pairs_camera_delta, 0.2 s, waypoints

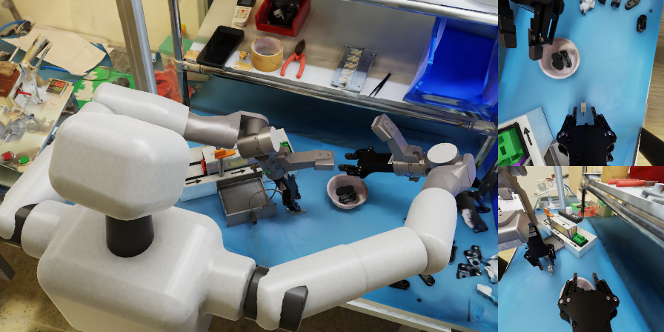R 257 -10 1273, -75 -2 66, 50 -68 54, 37. L 125 95 1278, 40 60 69, -7 78 -63, 34. Camera 1108, 0 -63 -78

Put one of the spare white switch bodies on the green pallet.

R: position x=-1 y=+1 z=-1 rotation rx=-0.1 ry=-0.1 rz=+0.2 grip=+1 | L: position x=+0 y=-1 z=+0 rotation rx=+0.1 ry=+0.0 rz=-0.1 grip=-2
